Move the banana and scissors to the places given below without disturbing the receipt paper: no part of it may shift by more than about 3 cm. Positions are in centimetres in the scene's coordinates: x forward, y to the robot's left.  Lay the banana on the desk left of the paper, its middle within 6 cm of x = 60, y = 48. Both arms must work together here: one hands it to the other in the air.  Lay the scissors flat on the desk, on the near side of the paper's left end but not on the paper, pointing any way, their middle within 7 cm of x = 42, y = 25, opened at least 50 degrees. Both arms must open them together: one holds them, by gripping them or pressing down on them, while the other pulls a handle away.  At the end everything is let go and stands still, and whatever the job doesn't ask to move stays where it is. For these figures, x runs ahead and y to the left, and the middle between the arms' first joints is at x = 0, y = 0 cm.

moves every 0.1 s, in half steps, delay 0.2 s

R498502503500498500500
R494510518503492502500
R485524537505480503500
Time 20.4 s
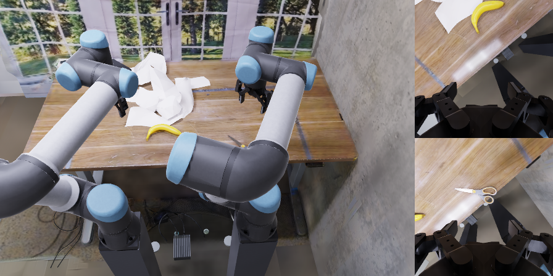C549 R541711471500600496578497438085 L415709464499600500579501438084

R472540563510468506500
R457558584514454508500
R439576603517442510500
R419592617522430511500
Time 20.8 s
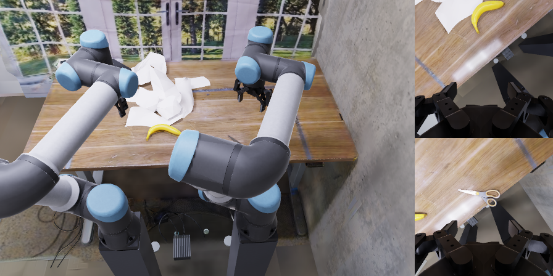C549 R539714476499600499583500445085 L415709464499600500579501438084

R399606624523418512500
R379618626528410512500
R360628619531402511500
R341636608532396512500
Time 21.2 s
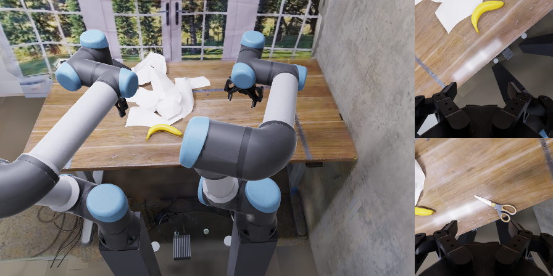C549 R529724491494599508596508472085 L415709464499600500579501438084

R325640591535394512500
R315640572538392511500
R308638549539392512500
R307632527541394510500
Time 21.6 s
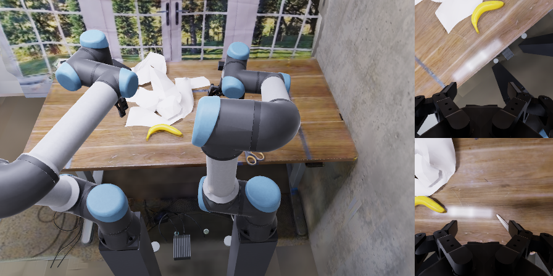C549 R510740505483597517598514516085 L415709464499600500579501438084

R312624507539398509500
R322616487537404508500
R335604472535412507500
R353592462533422508500
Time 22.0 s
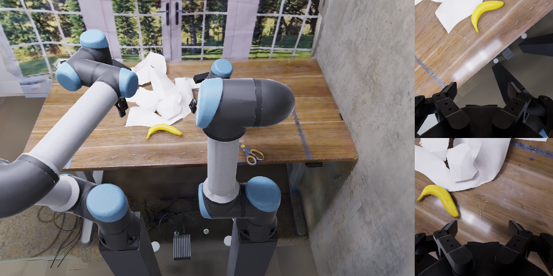C549 R488755509470593523580511558085 L415709464499600500579501438084

R376576459528434507500
R401562460522448506500
R427546466516462505500
R454530475511476502500
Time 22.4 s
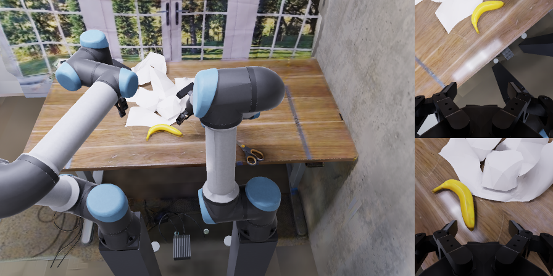C549 R470765506460588525558503581085 L415709464499600501579501438084

R474520482506486501500
R487512487502492501500
R494510490
R498508492
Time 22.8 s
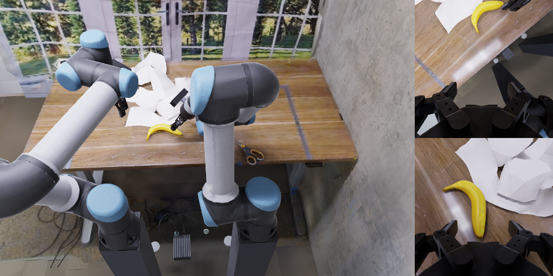C549 R465768504457586525550500587085 L415709464499600501579501438084

R498508492
R500506493
R500504496
hold
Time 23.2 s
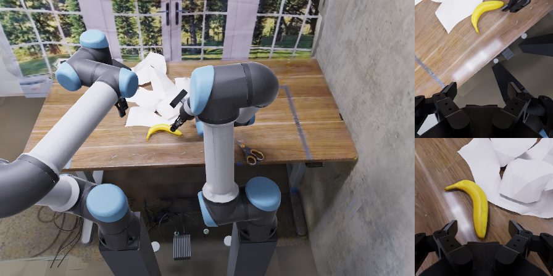C549 R465769503456586524549500587085 L415709464499600501579501438084

hold
hold
hold
R497506501500500500489 L500504512504508493500
R495514501501502498489 L500508523510514487500
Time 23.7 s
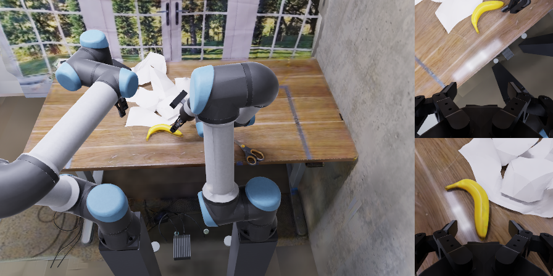C549 R465769502456587524549501587085 L415709464499600501579501438084

R491520504501502498489 L501512533513522482500
R491518504 L500512531512520484500
R491520504500502500486 L500514535513522482494
R490520506500502500490 L501514538514524480494
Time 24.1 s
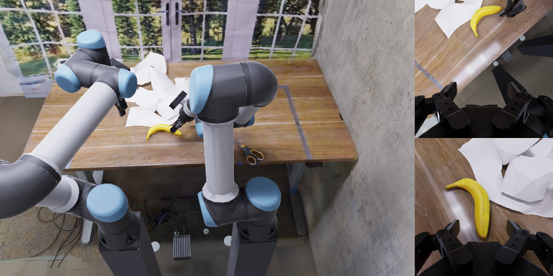C549 R464771502456587524549500587074 L415709467505600504575499434084

R489520507500502500490 L502516540516526477494
R490516506502502501490 L501514533514522480490
R489516507502500501491 L500514535514522480500
R490516508502500501494 L500514535514522480500
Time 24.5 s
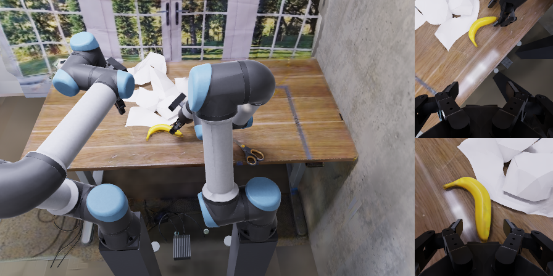C549 R463774502457587524550501587064 L415711471514599509568498426079

R490516508503500499494 L500514535514522480500
R490514508503500499494 L501514533514522480500
R490514508501500498494 L499512532513520482500
R490512508 L500512531512518484500
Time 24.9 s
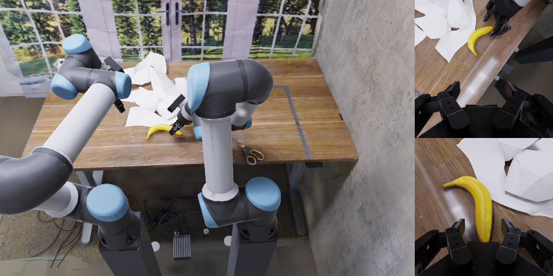C549 R462776503456587524549501587059 L415712476522597513561497421075

R492510509 L500512528512518484500
R493510508 L499512525511516486500
R493508508 L500510523510516487500
R495508509 L499510521509514489500
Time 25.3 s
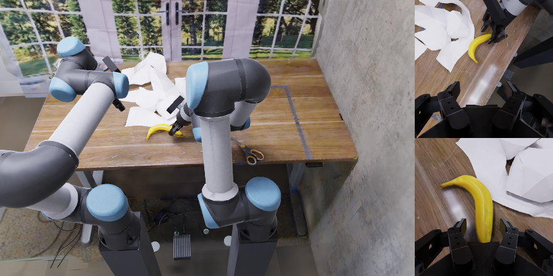C549 R461778503457587524549501587055 L416713479530594516554497416075

R495506509 L500508516508512491500
R496504507 L501508514507510492495
R496504507 L499508513505508491495
R496504507 L500506512505508491495
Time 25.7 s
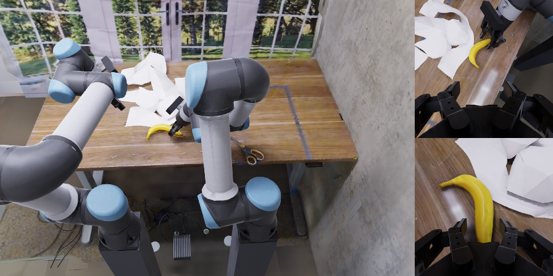C549 R460779503457587524549501587055 L416714482535592518549498413075

R496504507 L500506512504508493490
R496502507 L500506512504508493500
R496502507 L501506510504508493500
R496502507 L499506509503506495500
